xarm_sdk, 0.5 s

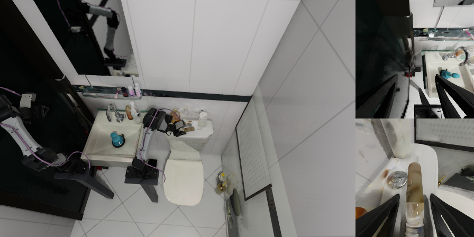R 389 -482 52, 22 -81 -55, -96 -27 2, 57. L 217 324 494, 74 0 -67, 0 -100 0, 72. Camera -338 -482 1302, 56 4 -83, 7 -100 0
right.set_servo_cartesian([389.2, -481.7, 52.2, 178.0, -56.7, -72.7])
right.set_gripper_position(541)
left.set_servo_cartesian([217.0, 324.4, 494.0, 179.7, -47.9, 0.4])
left.set_gripper_position(683)

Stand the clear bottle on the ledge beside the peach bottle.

right.set_servo_cartesian([392.3, -482.0, 51.9, 178.4, -56.5, -72.4])
right.set_gripper_position(549)
left.set_servo_cartesian([217.0, 324.2, 494.0, 179.5, -48.0, 0.4])
left.set_gripper_position(676)
